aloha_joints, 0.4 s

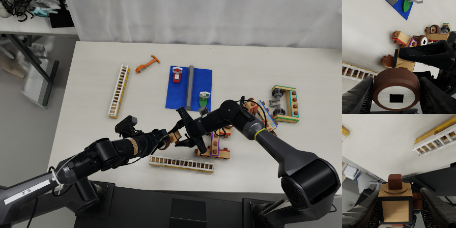R joints 36 98 -63 55 56 48, 207 31 186, -19 69 -69, -73 -57 -37, 42. L joints -51 57 -38 0 31 -80, 177 81 228, 44 -53 -72, 31 -67 68, 51. Camera -38 35 950, 39 3 -92, 11 -99 2
[-0.896, 1.003, -0.655, -0.001, 0.541, -1.395, 0.51, 0.624, 1.715, -1.100, 0.965, 0.984, 0.833, 0.42]

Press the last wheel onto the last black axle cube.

[-0.926, 1.027, -0.618, 0.025, 0.430, -1.341, 0.10, 0.624, 1.715, -1.100, 0.965, 0.984, 0.833, 0.00]
